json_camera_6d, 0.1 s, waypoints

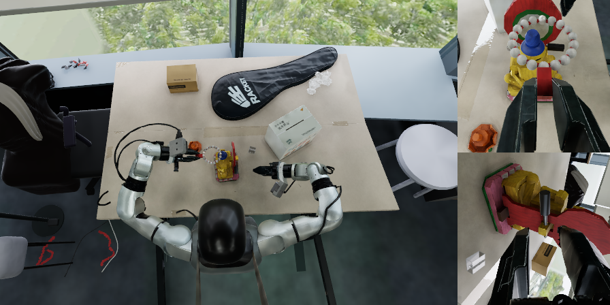R 108 70 932, -86 4 51, -50 -26 -83, 25. L -111 12 874, 87 8 50, 10 94 -33, 12. Camera 1039, 0 -33 -94
{"right": {"position": [0.108, 0.070, 0.932], "rotation": [-0.094, 0.965, -0.243, -0.501, -0.257, -0.827], "gripper": 0.025}, "left": {"position": [-0.111, 0.012, 0.874], "rotation": [0.491, -0.333, -0.805, 0.102, 0.940, -0.326], "gripper": 0.012}}

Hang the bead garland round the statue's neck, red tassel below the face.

{"right": {"position": [0.107, 0.070, 0.932], "rotation": [-0.093, 0.965, -0.243, -0.502, -0.257, -0.826], "gripper": 0.027}, "left": {"position": [-0.091, 0.003, 0.882], "rotation": [0.504, -0.326, -0.800, 0.090, 0.941, -0.327], "gripper": 0.000}}
